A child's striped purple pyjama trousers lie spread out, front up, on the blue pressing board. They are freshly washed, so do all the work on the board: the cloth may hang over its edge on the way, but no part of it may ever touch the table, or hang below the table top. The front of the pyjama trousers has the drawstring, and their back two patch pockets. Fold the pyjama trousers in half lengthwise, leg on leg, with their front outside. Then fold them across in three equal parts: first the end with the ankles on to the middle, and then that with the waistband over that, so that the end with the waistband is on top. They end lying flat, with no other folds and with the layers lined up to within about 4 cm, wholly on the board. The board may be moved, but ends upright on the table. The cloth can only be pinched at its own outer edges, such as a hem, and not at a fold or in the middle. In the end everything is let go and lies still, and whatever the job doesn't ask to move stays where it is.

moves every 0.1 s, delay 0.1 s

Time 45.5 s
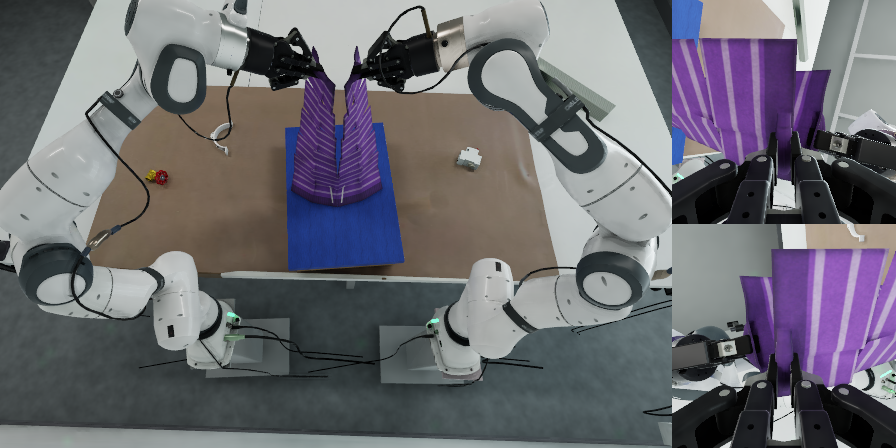C566 R510648400409542507541591488012e632664304 L491646400582553521549416522012e368665305

R459460489504484505490 L481466485503519497490
R468466492504489503490 L484471487503514497490
R471471495503492502490 L483475489503511496490
R476474495503493502490 L482480489503510496490
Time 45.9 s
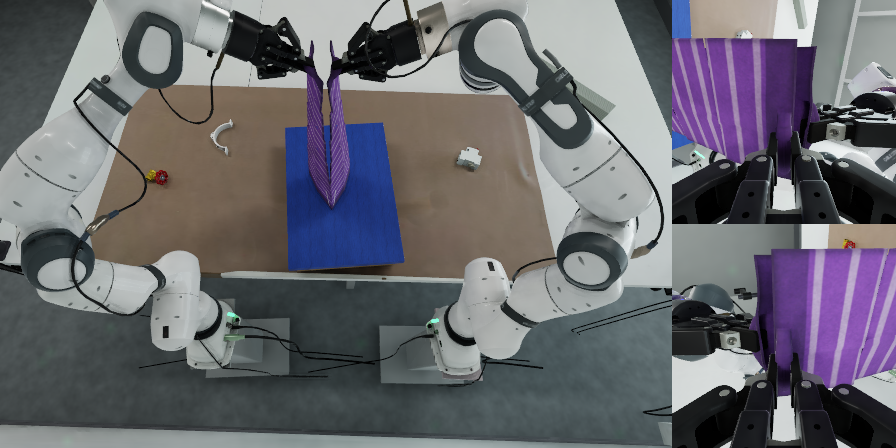C566 R499642397408537493538592496012e625663312 L487641398585553507552415513012e367666310

R479476496503493503490 L481483489502509496490
R482478496503494503490 L481484489502509496490
R485479496503495502490 L482484489502508496490
R488479496503496502490 L484484489502507496490
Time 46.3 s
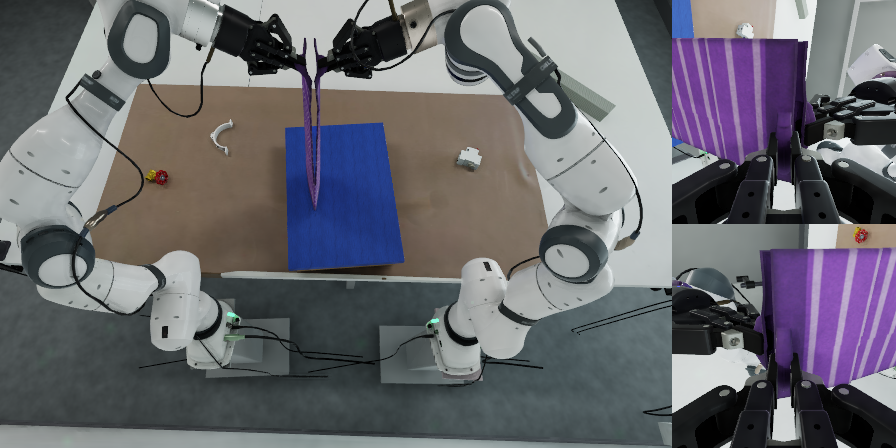C566 R492641396408536487536593498012e618662315 L482640397585553503553416509012e367666311

R490479496503497502490 L486484489501507495490
R491480496502497502490 L487484489501507495490
R491480495502497502490 L487485489501507495490
R491481495502497501490 L486485489502506495490
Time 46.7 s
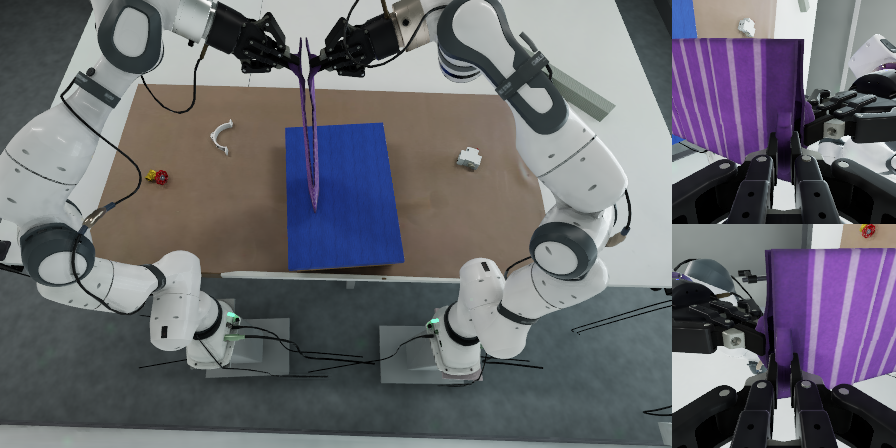C566 R489640396408535484535594499012e614661316 L480639396584554500554416508012e366667312

R494481496503498501490 L488485489502506495490
R496482497503498501490 L490486489502505495490
R498482497503499501490 L492486490501504495490
R500483497503499501490 L494487490501504495490
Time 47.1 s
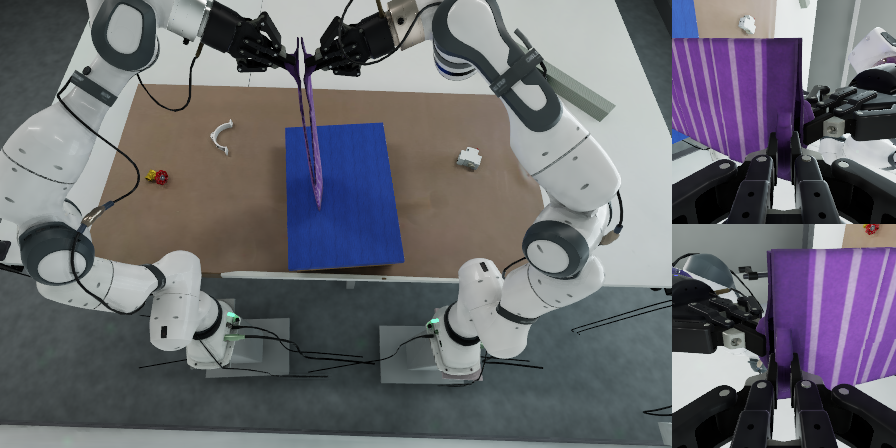C566 R487639395408535482535594500012e612661316 L478639396584554498554416507012e366667312

R501483496 L494487491501504495490
R501483496 L494487491501504495490
R501485497 L494489492501503495490
R500491498 L495493494501502497490
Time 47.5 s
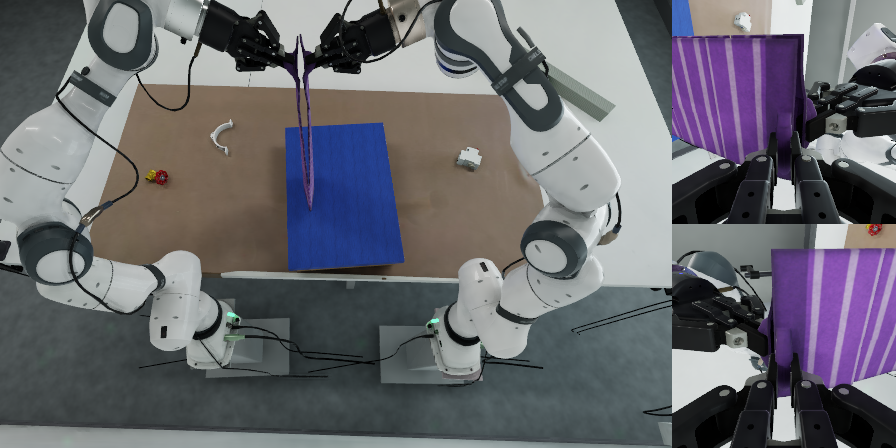C566 R487637395408534482534594502012e611661316 L477637395585552497552415505012e365667312

R499496500 L498497496
L501500498
L503502499
L503503500
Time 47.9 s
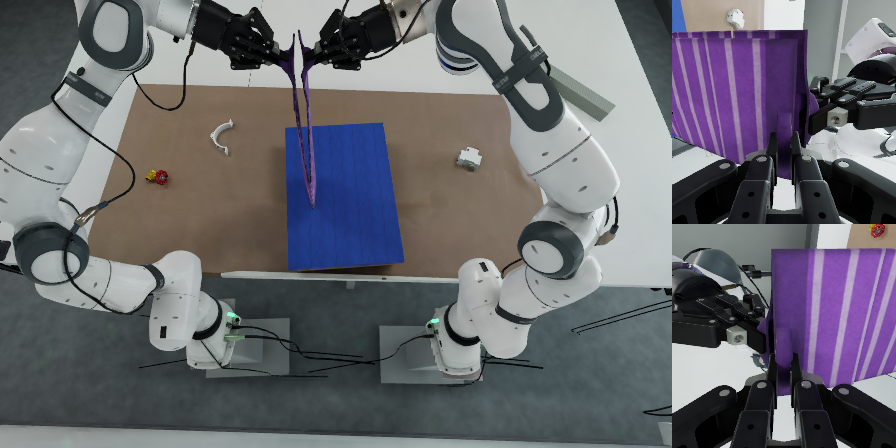C566 R487635395408534483534594503012e610661316 L476635394587550496550413504012e363668313

L502503500
L502503501
L501502501
hold
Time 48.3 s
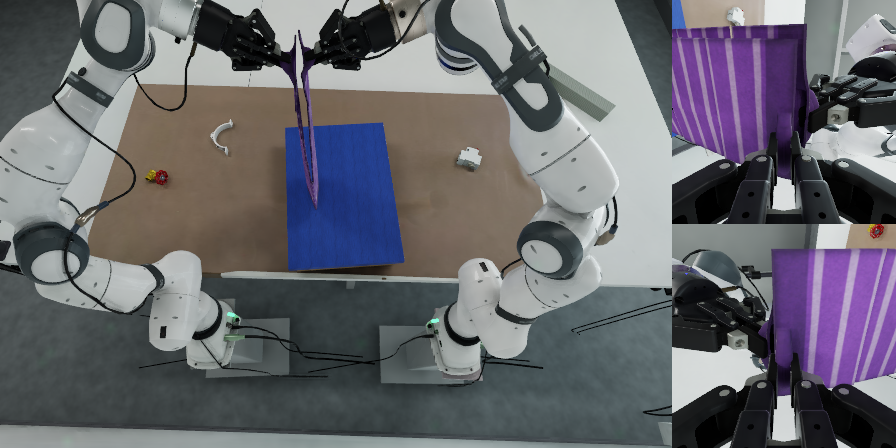C566 R487635395408535483535594503012e610661316 L476635393587550495550414504012e363668313

hold
hold
hold
L500500502
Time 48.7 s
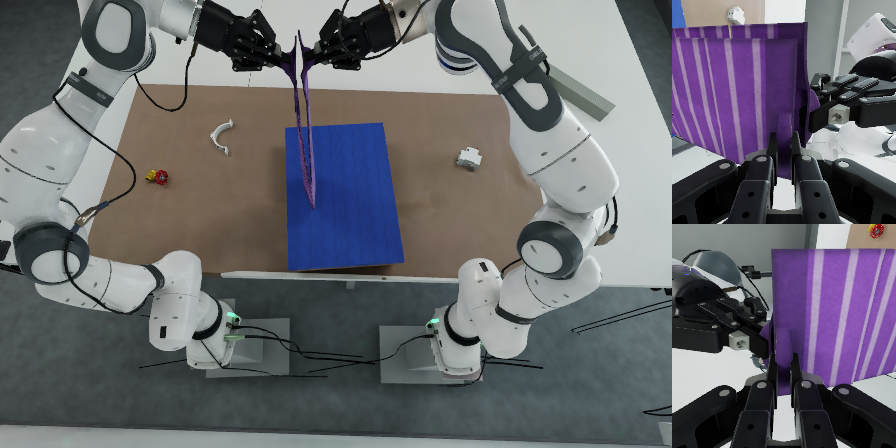C566 R487635395408534483535594503012e610661316 L476635393586550495550414504012e363668313

L500500502
L500500503
L500501502
L500501502
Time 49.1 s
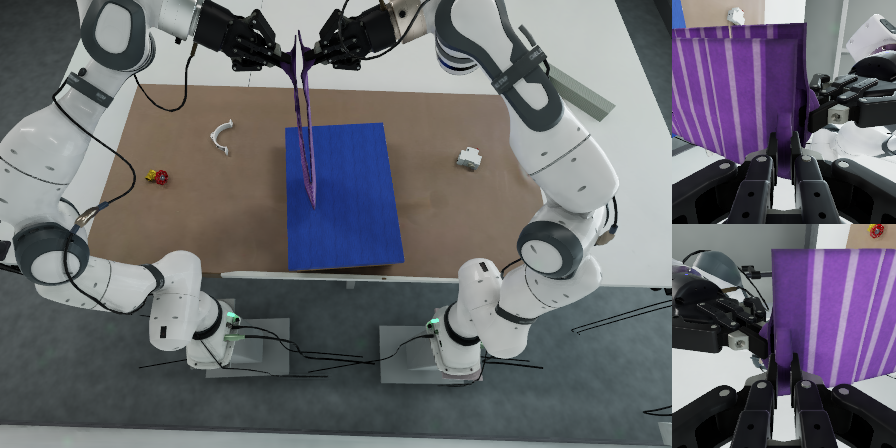C566 R487635395408534483535594503012e610661316 L476635393587550496550414504012e363668313

hold
hold
hold
hold
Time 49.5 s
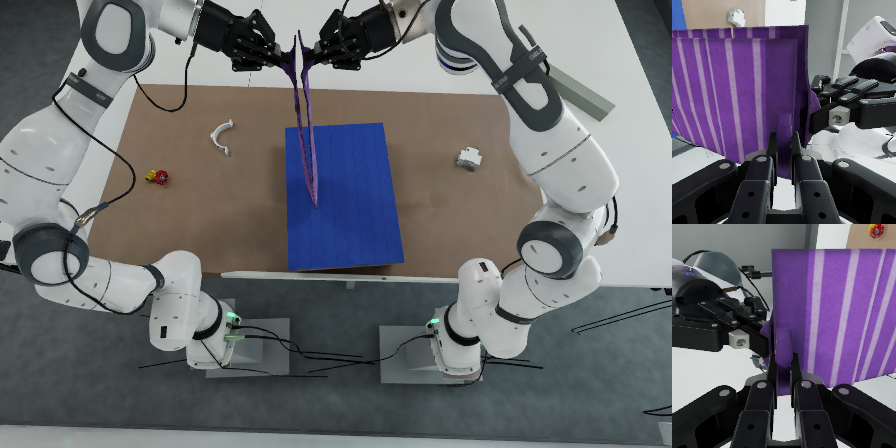C566 R487635395408534483535594503012e610661316 L476635394587550496550414504012e363668312

hold
hold
hold
hold
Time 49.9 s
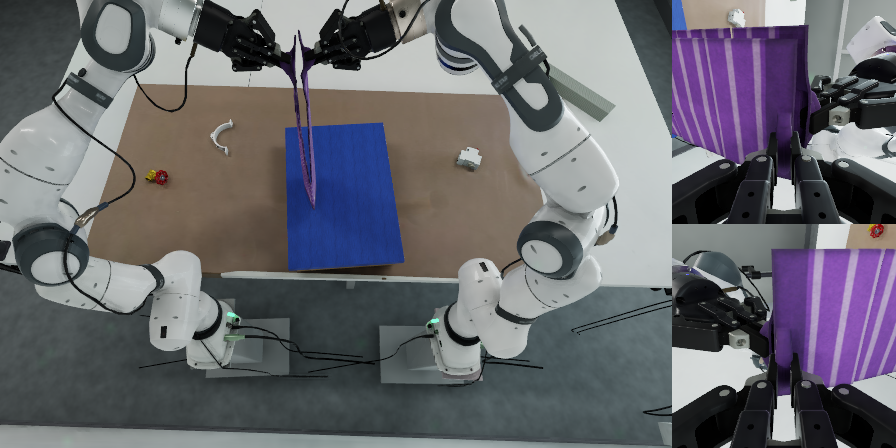C566 R487635395408534483535594503012e610661316 L476635394587550496550414504012e363668312

hold
hold
hold
hold
hold
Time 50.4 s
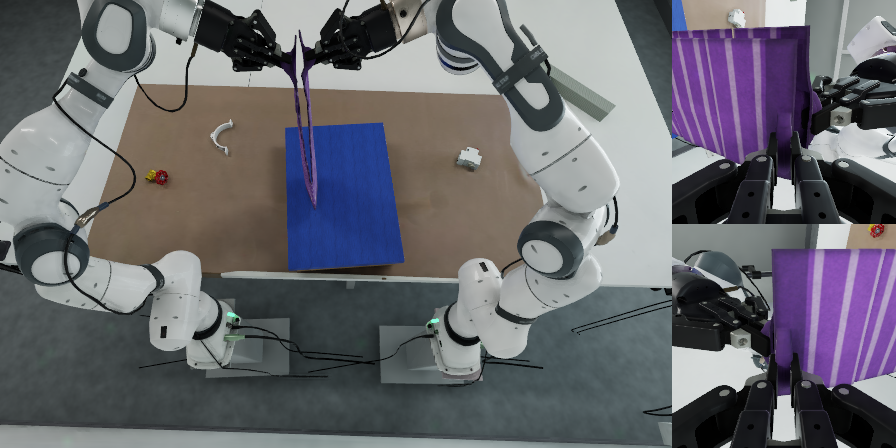C566 R487635395408534483534594503012e610661316 L476635394586550496550414504012e363668312

hold
hold
hold
hold
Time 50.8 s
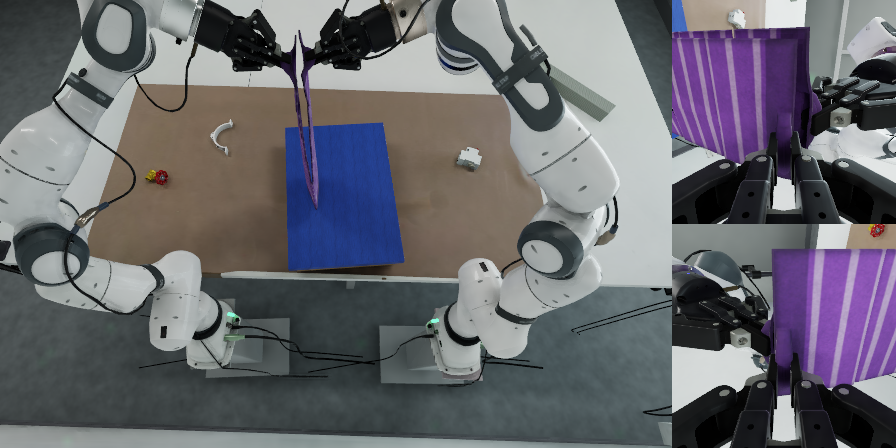C566 R487635395408534483534594503012e610661316 L476635394586550496550414504012e363668312

hold
hold
hold
hold
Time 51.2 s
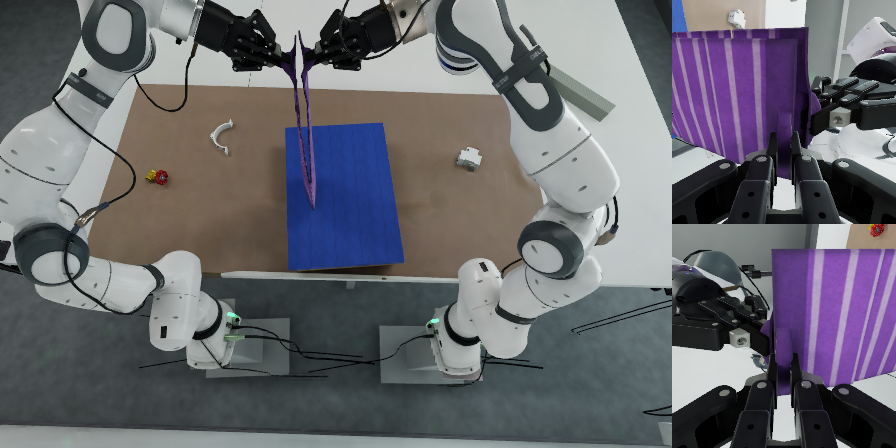C566 R487635395408534483534594503012e610661316 L476635394586550496550414504012e363668312

hold
hold
hold
hold
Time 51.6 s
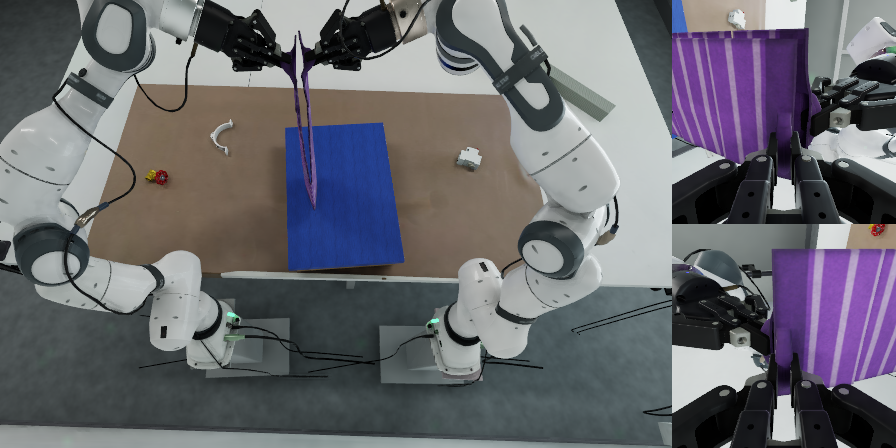C566 R487635394408534482534594503012e610661316 L476635394586550496550414504012e363668312

hold
hold
hold
hold
hold
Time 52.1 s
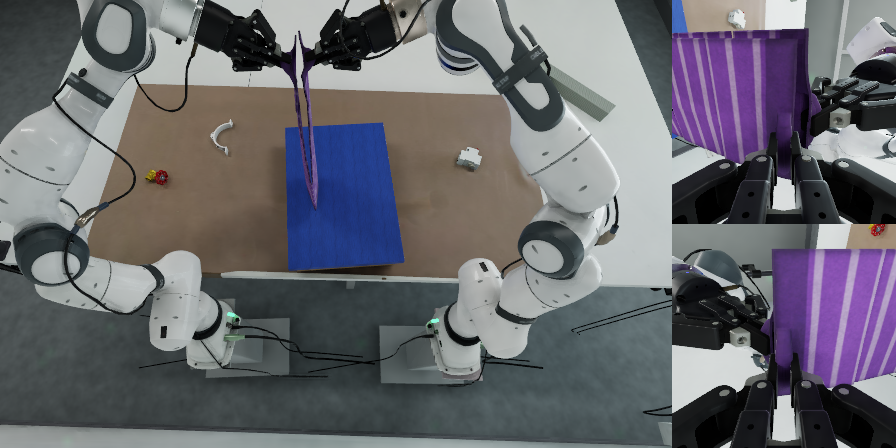C566 R487635394408534482534594503012e610661316 L476635394586550496550414504012e363668312

hold
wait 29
R487501499 L487500498
R474501497 L474501497
R460503496 L460502496
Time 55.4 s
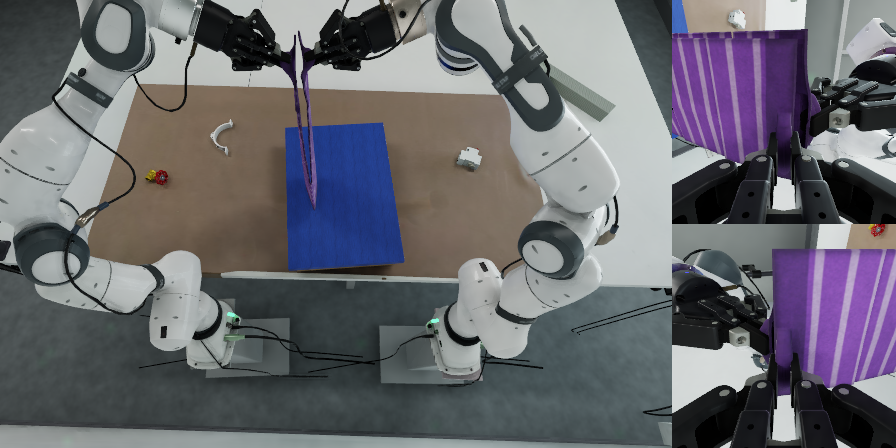C566 R486635394408534482534594503012e609661316 L475635394586550497551414504012e363668312

R449504498 L451504493
R444504501 L447504490
R442503502503502499490 L446507488
R442503500504502498490 L448510487500502498490
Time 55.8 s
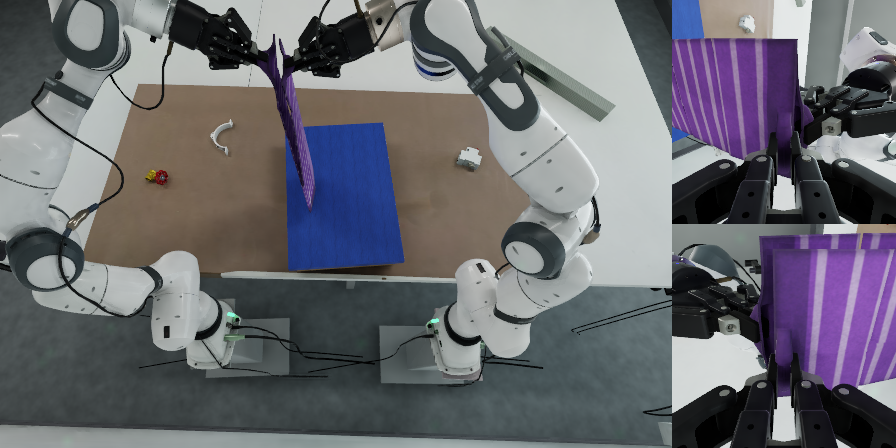C566 R475638392407531479532595499012e601661316 L463636395586551498551414505012e360669309

R447503498506502497490 L454514487
R448509498507502496490 L456521488
R449514498506501497490 L457526488
R462511499505500498490 L468524489
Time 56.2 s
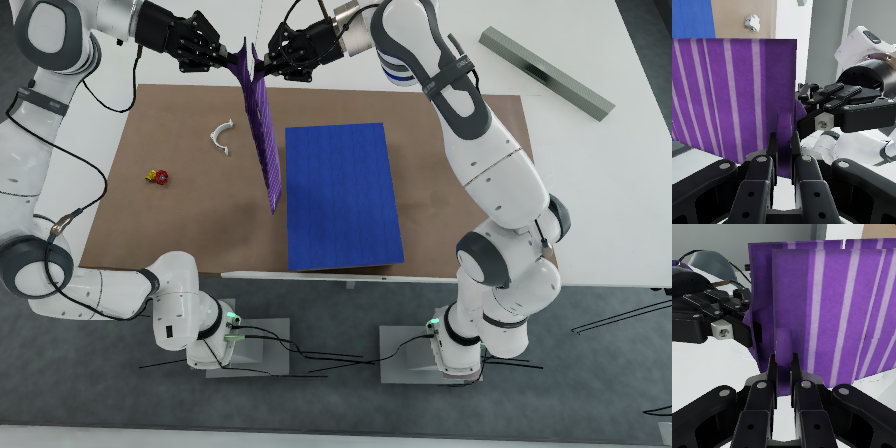C566 R460640392407532481533594499012e583662311 L448637394586550497550414505012e354672305

R464515498504499499490 L468529489
R464517498504499500490 L468533489
R470512497503499501490 L474530490
R482516500503500501490 L487533491
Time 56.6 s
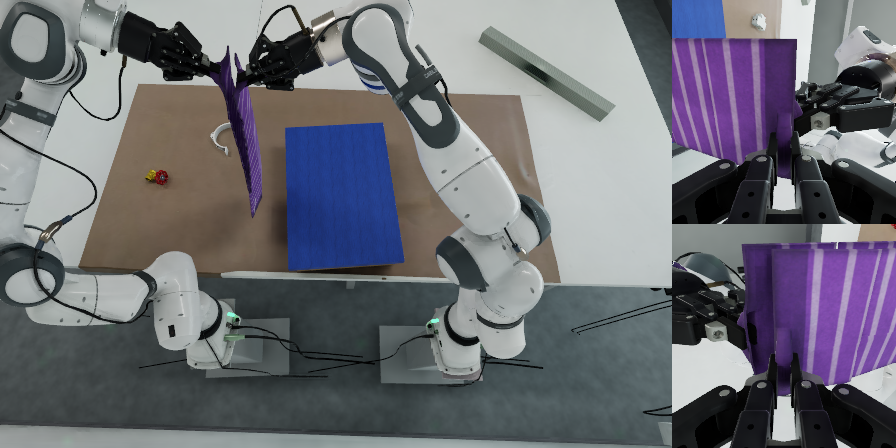C566 R451646391408534482535594500012e575664311 L439642393587550496550414505012e349675302

R494520502503500501490 L500536492
R512518502503499502490 L518534494
R526516500502498502490 L531530497
R540508497501497502490 L541521498
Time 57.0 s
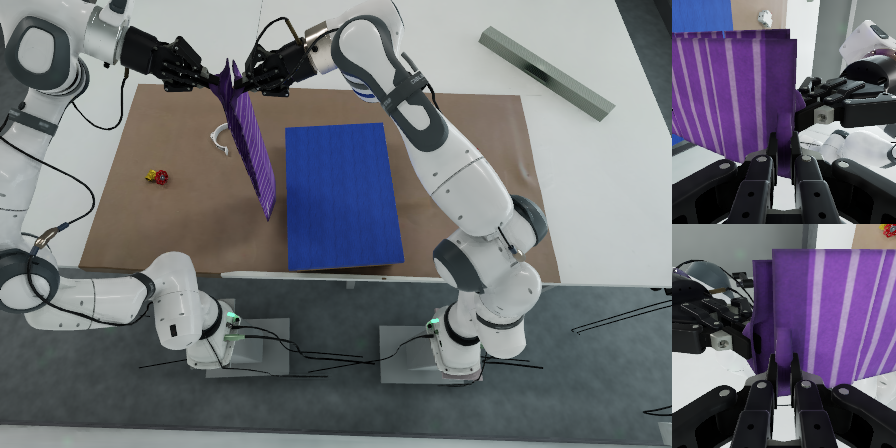C566 R449653393408536485536593501012e576664310 L439650392586550495550414505012e347677299

R549502495500496504490 L547514498502499501490
R545498494499495505490 L543508498
R545497492497495506490 L546505500
R546497492497495506490 L549503502500499501490
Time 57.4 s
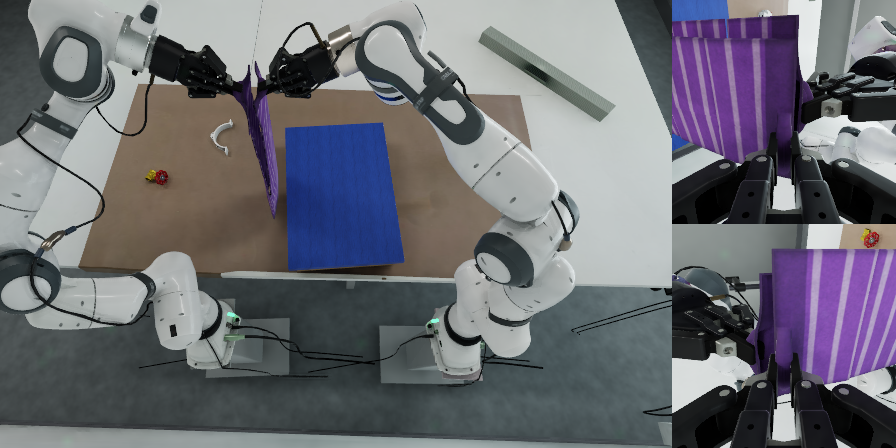C566 R462656395408537486537593503012e593660313 L450654392586551495552414504012e349676299

R540497494498497505490 L546503502
R542500497498498504490 L548504502500499501490
R544504500499499503490 L549505502500499502490
R542508502 L546504502
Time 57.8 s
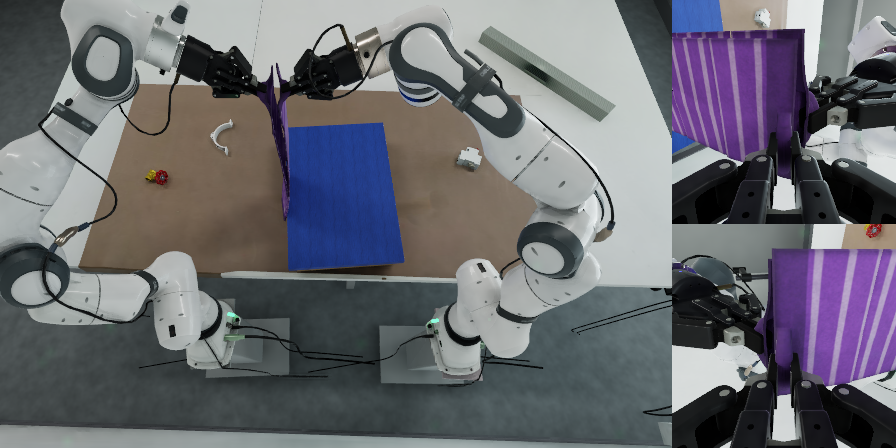C566 R474656394407533483533594503012e610661317 L463655393585553495553415503012e354672302

R543513502 L547507502499499502490
R544517503 L547510503
R543520503 L545510503499498501490
R544523503 L546513503500498502490
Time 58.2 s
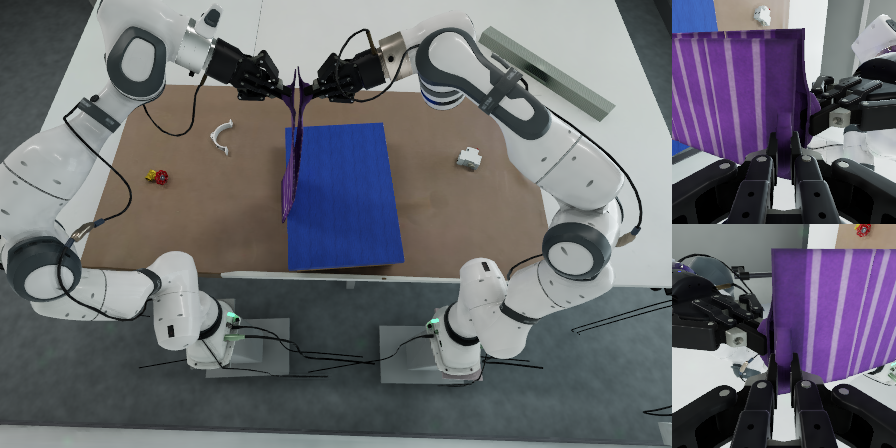C566 R486659395407533483533594502012e621663316 L476658394583555495556417503012e360668305

R545525503499499502490 L546515502
R544525503 L545516501500498502490
R544528503 L545518501
R544529502499499502490 L545520501499499502490
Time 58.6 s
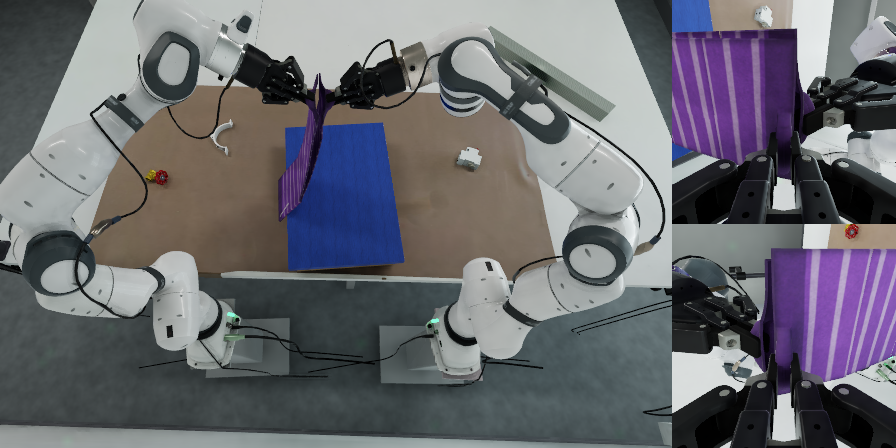C566 R498666396407532483532595502012e631665314 L488663395581558495558419504012e368665307

R545530501 L545522501
R534523500 L534516500
R534523499 L534517500501499501490
R535526500 L534519500
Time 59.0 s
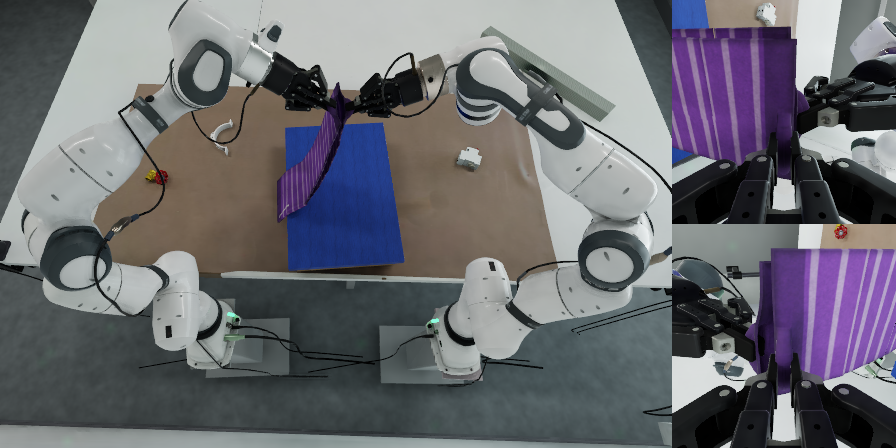C566 R509673397406531483531595502012e639668311 L500670396580560495560420505012e375663309

R539531502499499501490 L538522500501500501490
R532524503 L531518499
R534526503 L532521500501500501490
R536528504 L534522501501500501490
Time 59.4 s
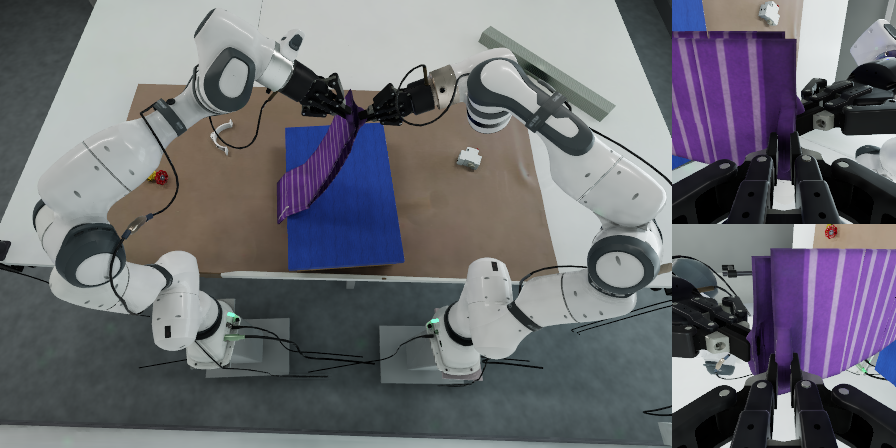C566 R517681397406531483531595503012e644670308 L508676397578562495562422506012e382662311

R540533505498500502490 L538524501501500501490
R533525504498500502490 L531518501
R534526504498500503490 L532520502502500501490
R535528503498499503490 L533521502502500501490
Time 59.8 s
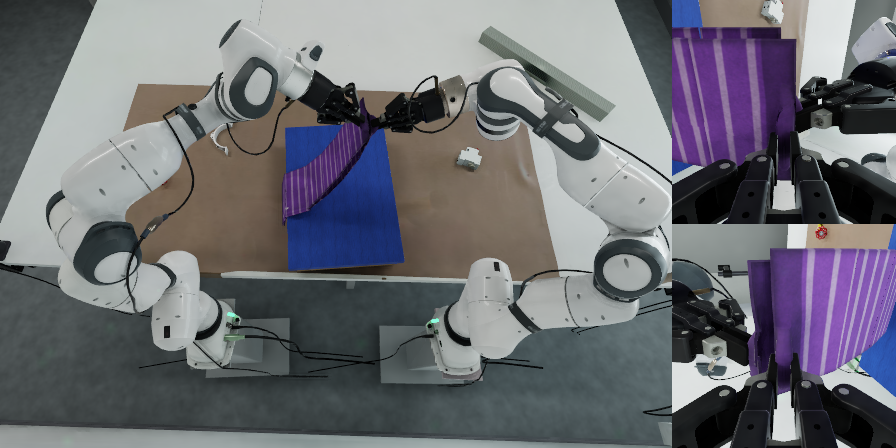C566 R525689397406531483531595503012e648673306 L517683397577564494564423506012e389661312

R539533504498499503490 L537523503502500501490
R533526504498499502490 L530517502
R534526504498500502490 L532520503502500502490
R535527504498500502490 L533521503
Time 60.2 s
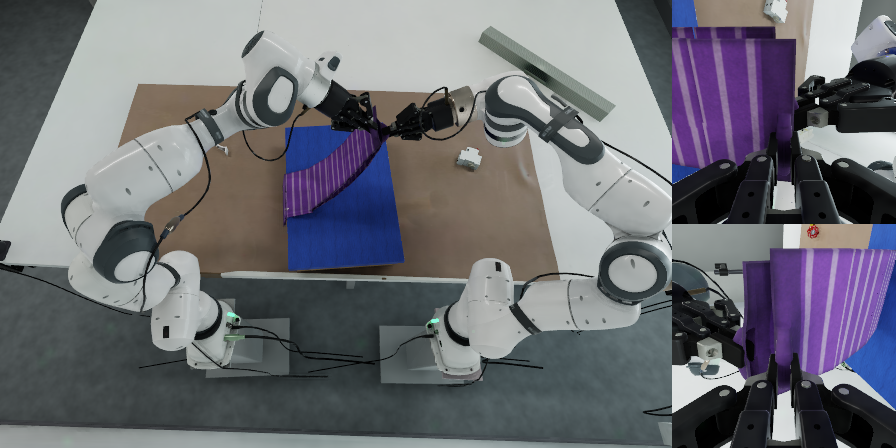C566 R533697398406530483530595503012e651675304 L526691397575565494566425506012e396660313

R538532504498500503490 L537525504501500502490
R532525504498500503490 L530519503
R533526504498500503490 L531522504
R535528504498500503490 L533523504502499501490
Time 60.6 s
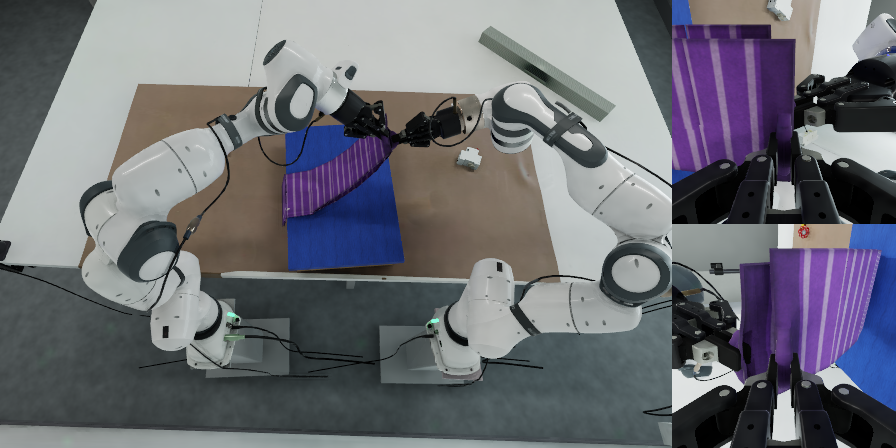C566 R541706398406530483530595503012e654677302 L534698398574567493568427506012e405661314

R538533504498500503490 L535527504502500502490
R532525504498500503490 L528520503
R533525503498500503490 L530522503503500502490
R534527503498501503490 L532524503
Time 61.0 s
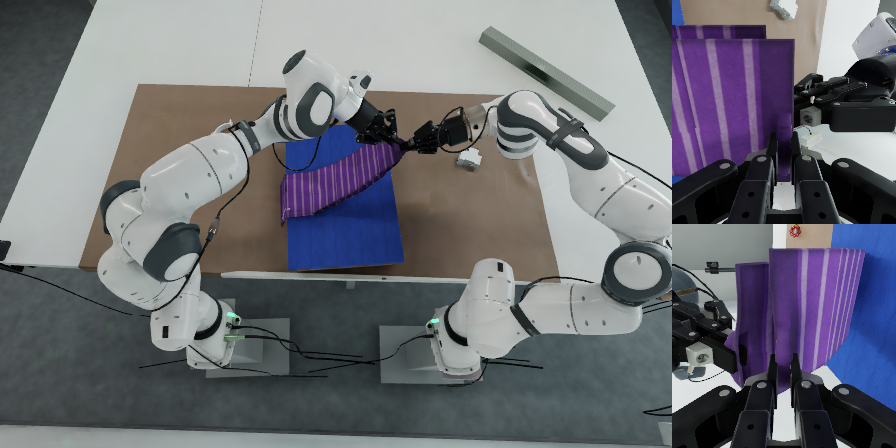C566 R548715399406530482530595504012e656678302 L542707399572569493569428506012e414662315

R538532504498501503490 L534528503502499501490
R532525504498501503490 L528522502
R533525504498501504490 L530524502
R534527504498501503490 L531525502502500501490
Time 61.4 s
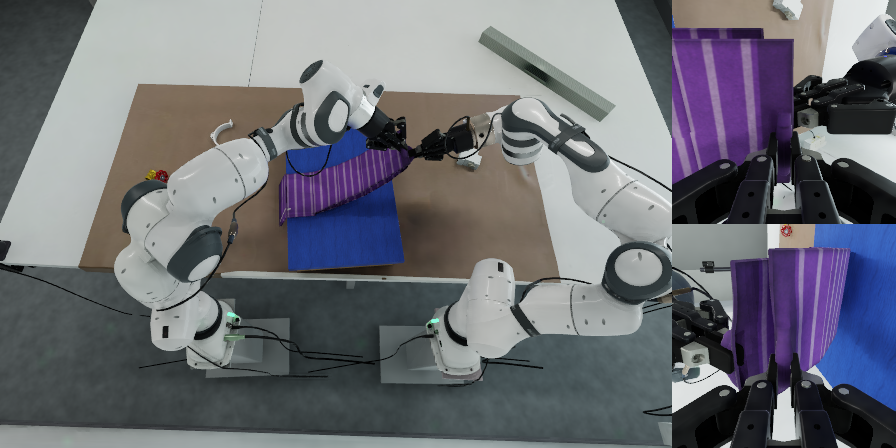C566 R555724399406529482529596503012e658680301 L549715399571570493570429507012e423665316

R538532504498501503490 L534529502
R532524504498501503490 L527522502
R532525504498501504490 L528525504502499502490
R533527505498501504490 L530526505
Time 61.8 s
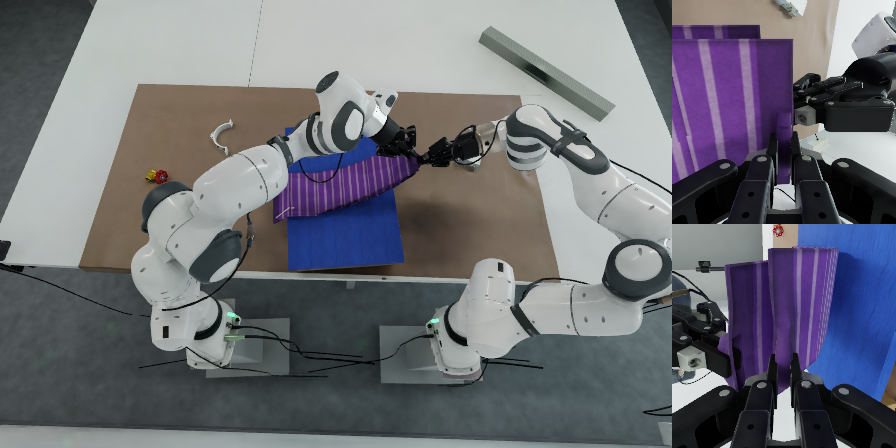C566 R562733400406529482529596503012e659681302 L557723399570571493572430506012e431668316

R536532506498501504490 L533529505502499502490
R530524506498501504490 L527523505
R531524506498500504490 L529525505
R532524507499500503490 L531524505
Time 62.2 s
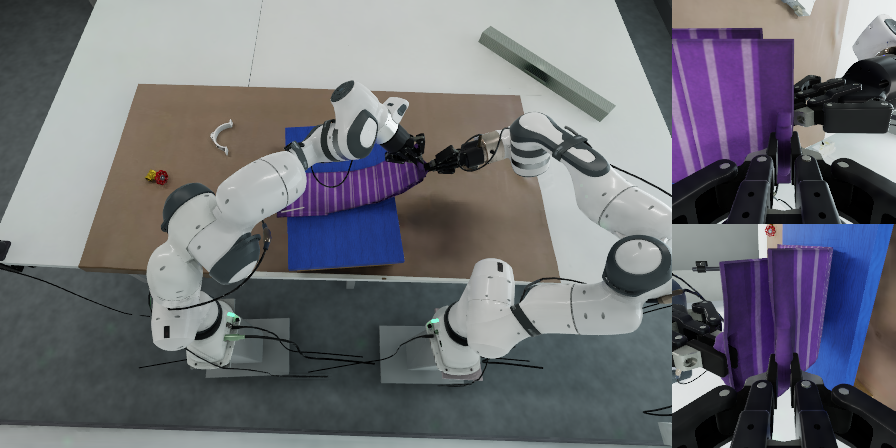C566 R569743399406528482528596503012e661683303 L565732400568573493573432506012e439673318

R534525508499501503490 L531524504501500500490
R530517509499501503490 L525518504
R529513510499501503490 L523516504
R527511510499501503490 L521512504
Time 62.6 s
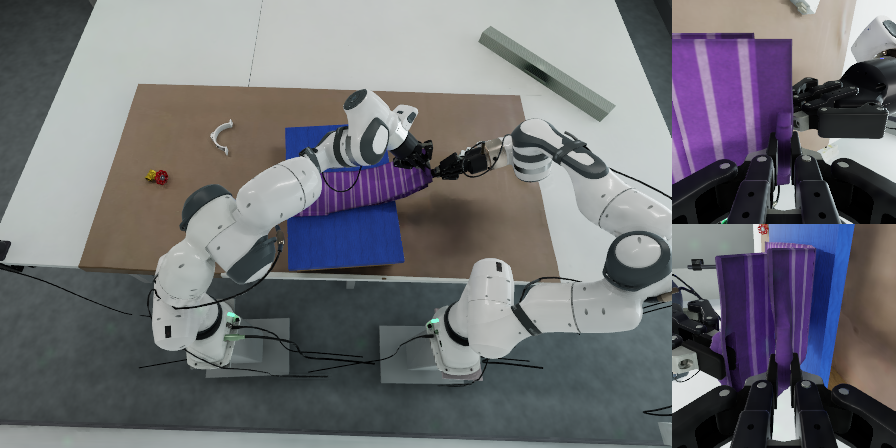C566 R575751399406528482528596503012e663685304 L571740400567574493574433506012e446678319

R526510510499501503490 L519509503502499500490
R525509509498501503490 L518508502
R524507509498501503490 L516506501
R523506509499501503490 L514505501
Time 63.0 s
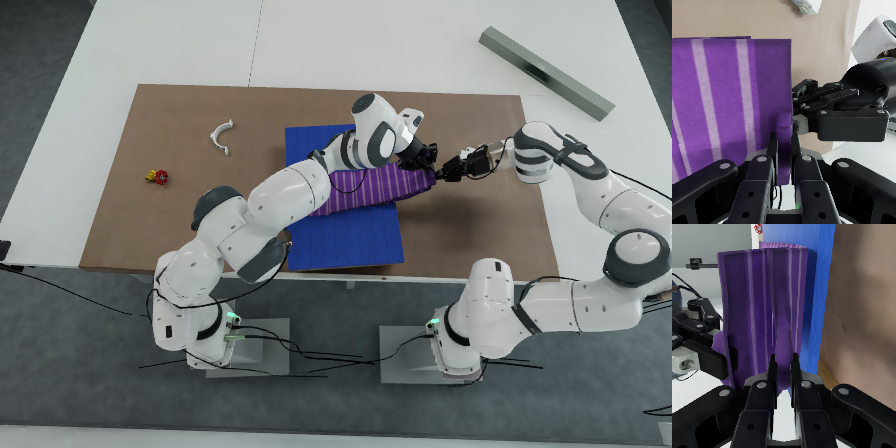C566 R578755399406528481528596503012e664687305 L576744401566575493575434505012e450682321

R522505509499502503490 L513504501
R522504509499502503490 L512503502
R522504509499502502490 L513503502
R521503509 L511502501
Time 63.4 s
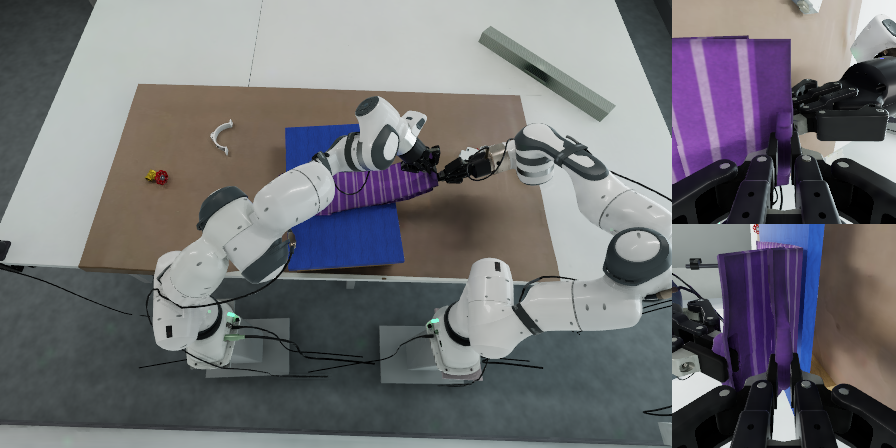C566 R580757400406528481528596503012e665688306 L578747401566575493575434505012e452684321

R519501509 L510500501
R518500508499501503490 L508498500
R517499508499501503490 L507497500
R516498508499501503490 L506496500
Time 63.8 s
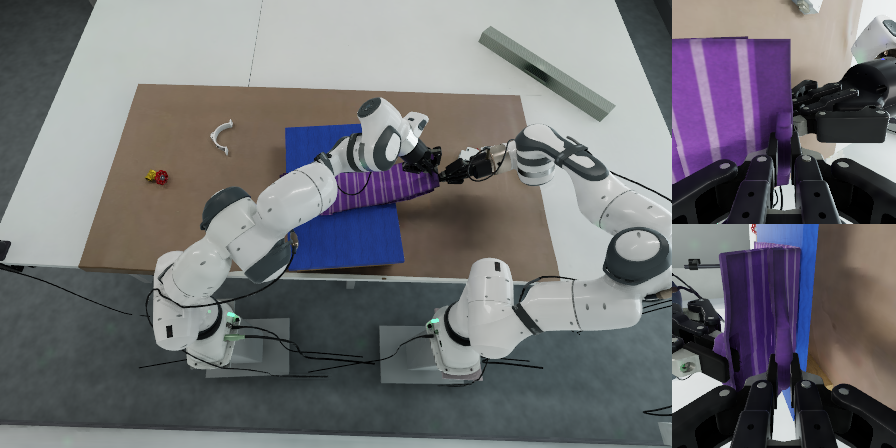C566 R581758400406528481528596503012e665689306 L579748402566575493575434504012e453685322

R516498508499501503490 L505496500
R517498508499501502490 L504497499
R515498507 L502498499
R510498505
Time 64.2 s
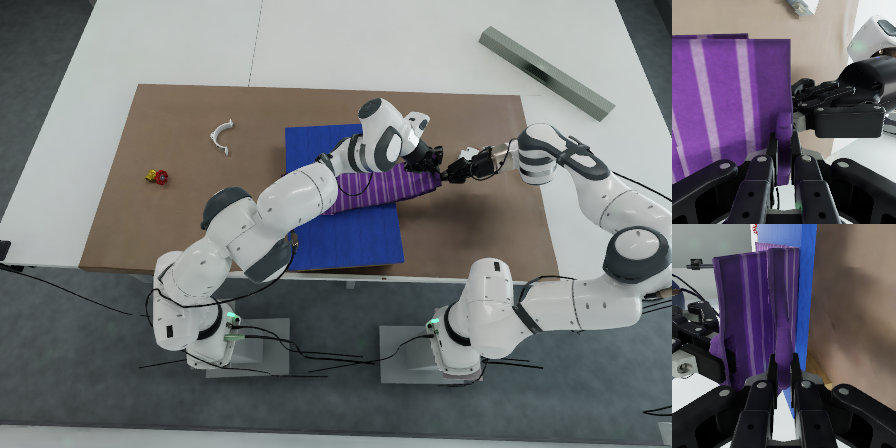C566 R583758401405527481527596502012e666689306 L581747402567574495574433505012e453685322

R504498503
hold
R498500500
R498500499
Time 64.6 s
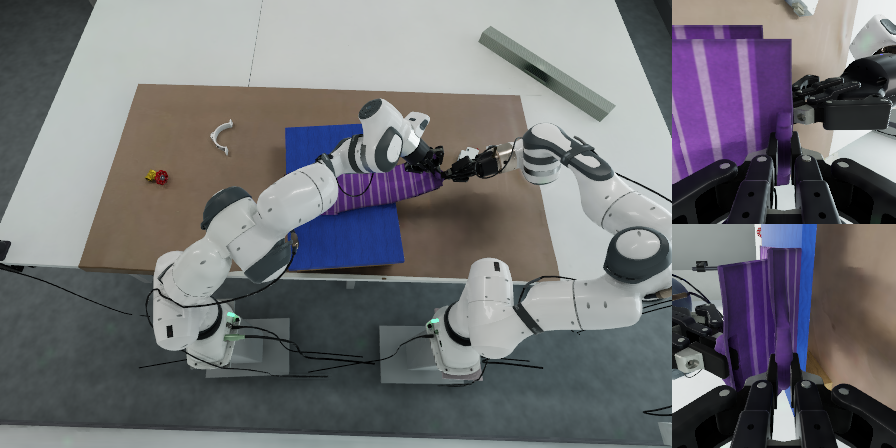C566 R585758402405525482525597502012e667691307 L581747402567574495574433506012e453685322

hold
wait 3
R493496499 L490496498
R485491498500501497490 L481493497500501499490
R474484497500501496490 L467487496500500497490
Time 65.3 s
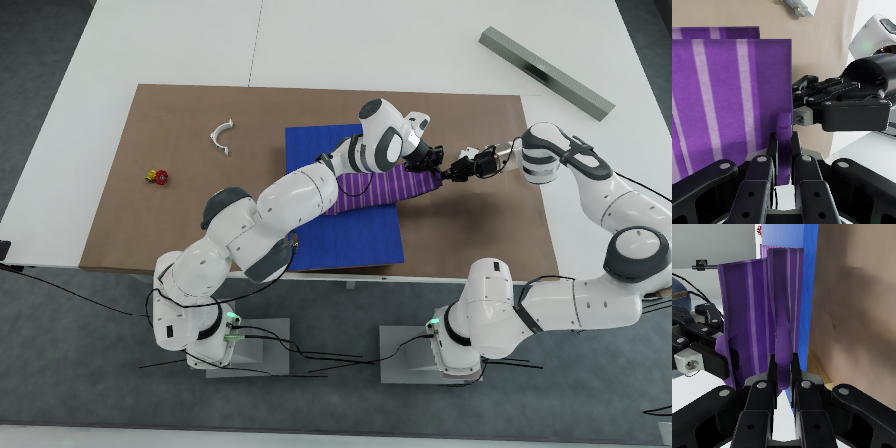C566 R585757402405525481525597503012e666690307 L581747402567574495574433506012e452684322

R465479496500502494490 L455484493500501496490
R470484495499502495490 L456487490500502496490
R469484494499503495490 L452486486500503495490
R468484494499503495490 L450485484500502495490
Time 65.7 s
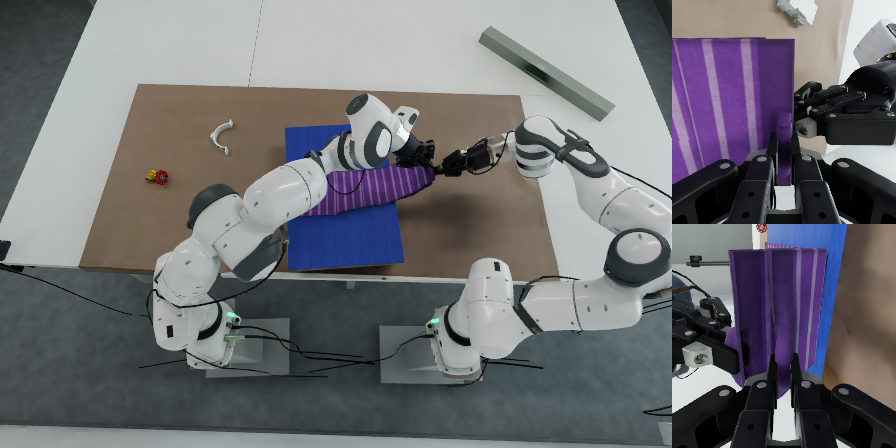C566 R576750402407529480529596505012e665688306 L573742404569572496572431507012e447679321

R473487494498504495490 L458490484500502495490
R471484494498504493490 L457488483500502494490
R470482494498504492490 L456486483500502493490
R472484495499504493490 L461487484501502494490
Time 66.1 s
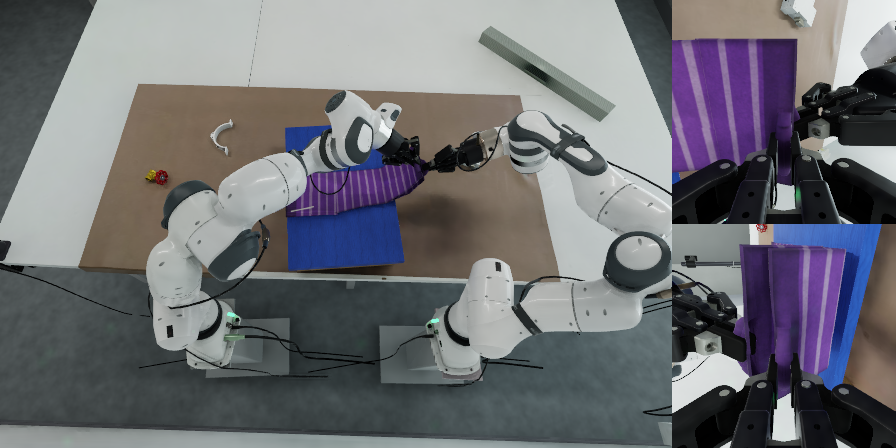C566 R568743401408533480533594505012e662685305 L562737403572569496569428506012e437672319

R470483495499503492490 L459485484500502493490
R467483495498503491490 L456485484500502492490
R470486496498503492490 L459488486500502492490
R465488496498504491490 L455493486500502491490
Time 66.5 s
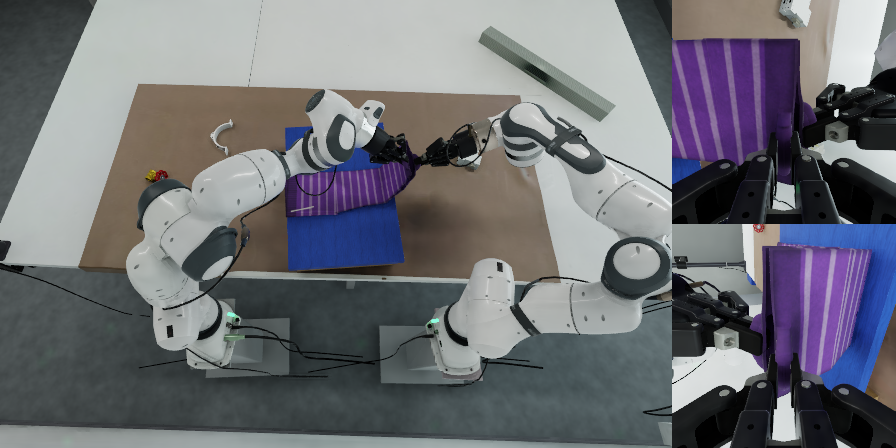C566 R560734400410539481539592506012e658680303 L552732402575566497566425506012e427667317

R461491497498504491490 L452497486500502490490
R463494497498503492490 L455501487500501491490
R459499496498503492490 L453503486500501491490
R455502497498503492490 L451504486501501491490
